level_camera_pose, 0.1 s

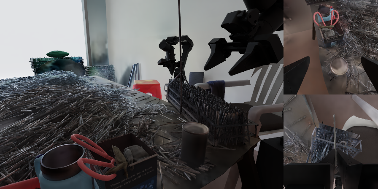R 208 166 1149, 4 89 -46, 92 15 37, 1. L 194 50 419, -72 66 -20, -27 0 96, 86. Camera 332, 0 27 96, 100 0 0
R552541537504589454592515537001 L548512355428566480473500596086

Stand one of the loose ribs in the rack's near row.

R561537536513587452599491510000 L549512355428566480473500596086
